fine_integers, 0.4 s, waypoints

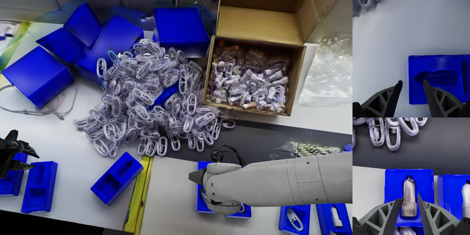R 311 -111 56, 33 2 -94, 8 -100 0, 25. L 269 476 57, 7 -34 -94, -98 -21 0, 35. Camera 113 -25 838, 44 6 -90, 14 -99 0
31066,-11138,5614,-30875,-1206,-5219,2550,26918,47593,5694,22488,-18208,4008,3507

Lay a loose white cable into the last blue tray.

33942,-7787,9500,-30787,-1157,-5374,4262,26924,47606,5694,22495,-18210,4022,3646
